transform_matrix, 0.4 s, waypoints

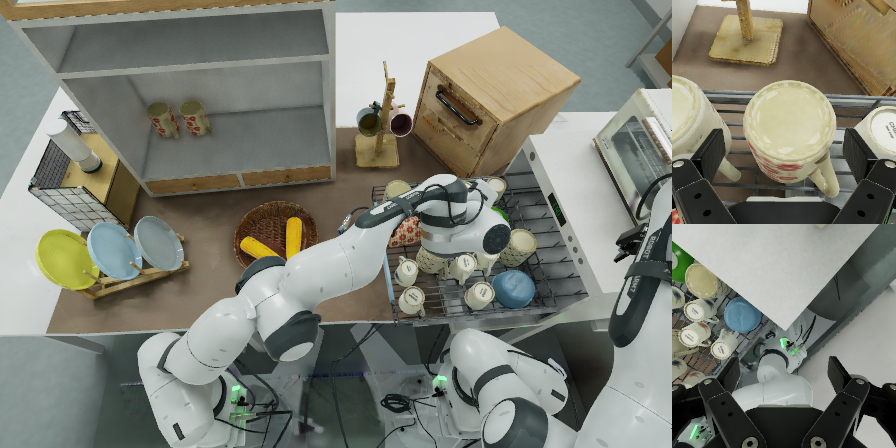R 137 -585 431, -1 0 -100, -73 -68 1, 88. L 491 -309 211, 77 7 -64, 10 -100 1, 88. Camera -89 18 1090, 49 -2 -87, -5 -100 0
right matrix: 0.683 -0.731 -0.006 0.137 -0.731 -0.683 -0.003 -0.585 -0.002 0.007 -1.000 0.431; gripper: 0.088
left matrix: 0.632 0.097 0.769 0.491 0.068 -0.995 0.070 -0.309 0.772 0.008 -0.635 0.211; gripper: 0.088

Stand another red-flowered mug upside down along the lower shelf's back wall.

right matrix: 0.683 -0.730 -0.007 0.136 -0.730 -0.683 -0.004 -0.585 -0.002 0.007 -1.000 0.431
left matrix: 0.632 0.094 0.769 0.522 0.064 -0.996 0.069 -0.309 0.772 0.006 -0.635 0.182
